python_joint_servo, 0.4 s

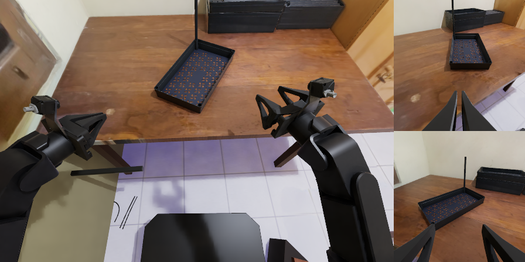R joints 9 12 2 -123 -19 14 31, 497 -149 220, 91 40 -11, 40 -91 0, 61. L joints -18 -28 14 121 39 -24 -35, 456 255 191, 84 -44 -31, -47 -88 0, 6. Torso joints 60. Base. Camera 221 28 537, 49 0 -87, -1 -100 0
right.servo_j([0.149, 0.208, 0.031, -2.155, -0.328, 0.241, 0.542])
right.gripper.move(0.061)
left.servo_j([-0.308, -0.484, 0.249, 2.107, 0.675, -0.415, -0.613])
left.gripper.move(0.006)
torso.move(0.060)
base.move(0.000, 0.000, 0.000)

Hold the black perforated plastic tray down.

right.gripper.move(0.060)
base.move(0.021, 0.000, 0.000)
